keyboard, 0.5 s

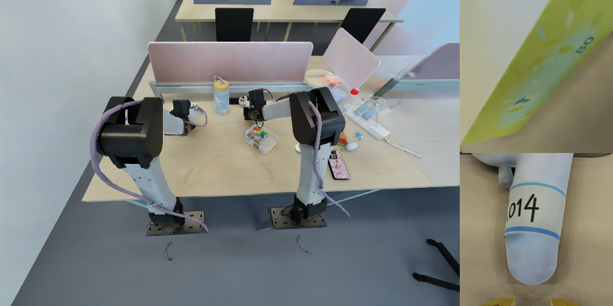R 124 552 599, -6 68 73, 100 0 8, 14. L -236 528 531, -29 56 78, 52 77 -36, 73. Camera 586, 1 86 52, 100 -2 0

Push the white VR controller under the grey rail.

R> a7 f1 w42 i7 e1 x1 L> a4 f7 s2 i8 q4 l17 x1
